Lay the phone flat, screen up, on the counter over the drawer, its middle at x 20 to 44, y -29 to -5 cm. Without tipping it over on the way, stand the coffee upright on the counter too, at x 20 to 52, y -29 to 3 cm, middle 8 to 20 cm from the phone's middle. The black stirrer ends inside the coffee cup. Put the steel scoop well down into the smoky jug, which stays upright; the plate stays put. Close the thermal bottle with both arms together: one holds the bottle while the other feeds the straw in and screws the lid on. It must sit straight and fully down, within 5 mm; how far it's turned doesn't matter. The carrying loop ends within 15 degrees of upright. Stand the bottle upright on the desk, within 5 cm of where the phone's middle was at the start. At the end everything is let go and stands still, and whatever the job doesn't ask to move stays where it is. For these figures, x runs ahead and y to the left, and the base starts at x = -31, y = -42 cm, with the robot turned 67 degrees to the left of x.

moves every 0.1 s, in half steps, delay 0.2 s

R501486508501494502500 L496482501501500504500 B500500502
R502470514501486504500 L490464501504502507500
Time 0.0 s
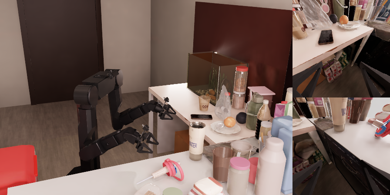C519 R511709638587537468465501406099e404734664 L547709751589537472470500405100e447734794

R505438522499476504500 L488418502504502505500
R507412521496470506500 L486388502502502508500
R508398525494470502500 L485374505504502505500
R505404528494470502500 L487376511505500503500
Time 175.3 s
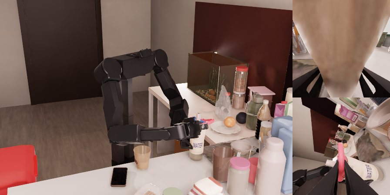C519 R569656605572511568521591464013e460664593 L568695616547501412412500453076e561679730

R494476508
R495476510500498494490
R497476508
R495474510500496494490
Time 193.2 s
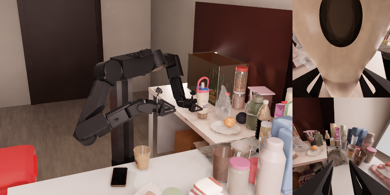C519 R535641620599512503504496400040e419660592 L602694756584501446446501416076e552621811

hold
L501502499503498503490
L501504499505498506490
L501506499504500507490
L499508499504502507490
L499506501504500507490
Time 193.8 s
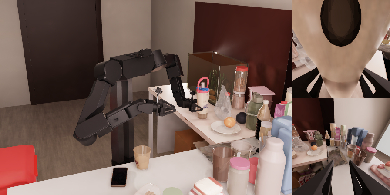C519 R535641620599512503504496400040e419660592 L602694756585502447447502416076e552621811

L499504501503500506490
L499504501
L499504501
L497504503
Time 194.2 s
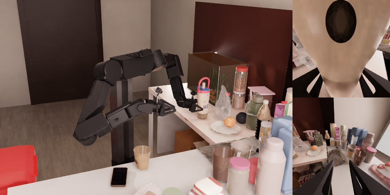C519 R535641620599512503504496400040e419660592 L602694756585503447447501415076e552621811

hold
hold
hold
hold
hold
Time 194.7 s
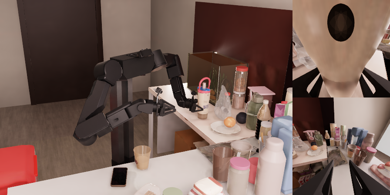C519 R535641620599512503504496400040e419660592 L603695756585504447447501415076e553620811

L499500501501500501526
L499500501500500500526
L499500499500500500519
hold
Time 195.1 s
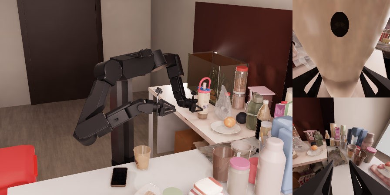C519 R535641620599512503504496400040e419660592 L602695756584505447447501416090e553620811

hold
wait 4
L481496512
L465494524
L446492536
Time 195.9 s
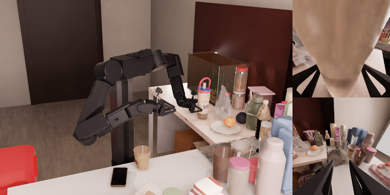C519 R535641620599512503504496400040e419660592 L602695756584505446446501416100e553619811

L445488540
L451488535
L469492523e471490516
L474492519e467492517
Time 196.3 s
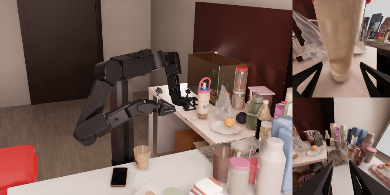C519 R535641620599512503504496400040e419660592 L592694762584506446446501416100e551616813

L474490524
L471494524
L477492519
L482492516
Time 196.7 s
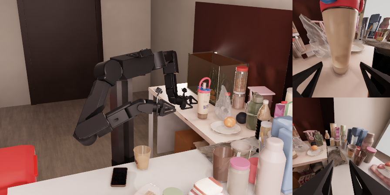C519 R535641620599512503504496400040e419660592 L586693766584506446446501416100e547614814

L485494514e468496513
L485494514e464498514
L488494519
L487494515
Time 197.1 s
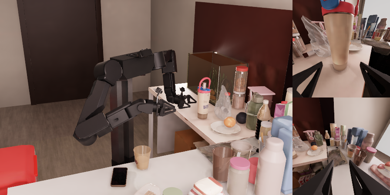C519 R535641620599512503504496400040e419660592 L583692768583506445445501416100e545613816

L490494512
L493496510
L497496508e480498508
L498496507e481498506
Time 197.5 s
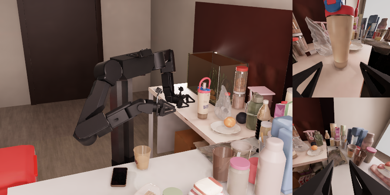C519 R535641620599512503504496400040e419660592 L580692769584506446446501416100e542613817

L500496511
L500498508
L500498508
L500498506
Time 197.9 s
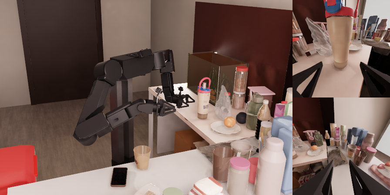C519 R535641620599512503504496400040e419660592 L580691769584506446446501416100e541613817

L498498504
hold
hold
hold
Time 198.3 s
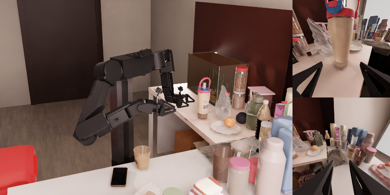C519 R535641620599512503504496400040e419660592 L580691770584505447447501416100e540613817

hold
hold
hold
hold
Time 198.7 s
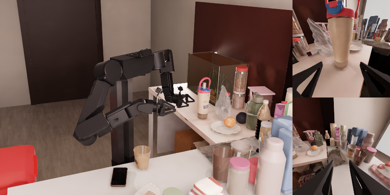C519 R535641620599512503504496400040e419660592 L580691770584505447447501415100e540613817

hold
hold
hold
hold
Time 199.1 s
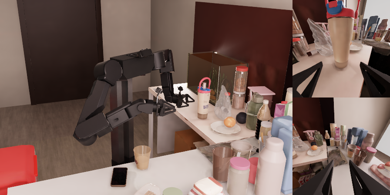C519 R535641620599512503504496400040e419660592 L580691770584505447447501415100e540613817

hold
hold
hold
hold
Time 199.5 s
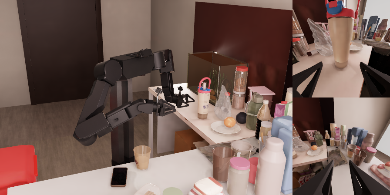C519 R535641620599512503504496400040e419660592 L580691770584505447447501415100e540613817

done
